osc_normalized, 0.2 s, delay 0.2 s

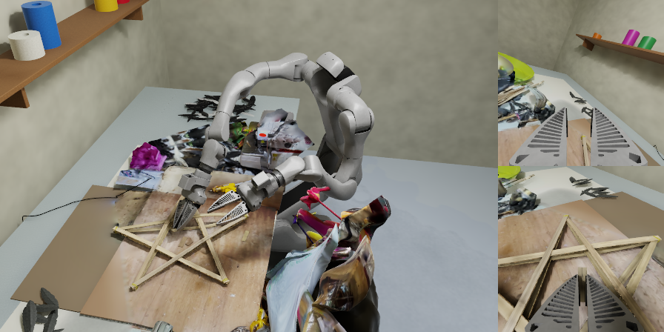R 710 166 68, 59 36 -73, 52 -85 0, 11. L 617 411 291, 95 26 -17, 31 -85 41, 43. Camera 887 1488 1247, -28 -78 -56, -94 34 0

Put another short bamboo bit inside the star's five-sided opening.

[0.010, 0.004, -0.024, 0.001, 0.007, -0.004, 0.84, 0.000, 0.000, 0.000, 0.000, 0.000, 0.000, 0.26]
